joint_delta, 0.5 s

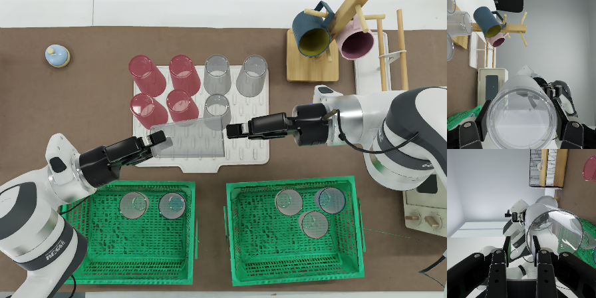R joints 15 7 -5 -112 90 96 -29, 542 -43 349, -8 99 -6, 1 -6 -100, 31. L joints -28 -8 9 -138 -117 117 47, 536 89 298, 39 -92 2, -1 2 100, 69. Camera 453 -16 879, 11 -2 -99, -1 -100 2

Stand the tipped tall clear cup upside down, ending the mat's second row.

R472408471457330535592501 L491515455608718641410460
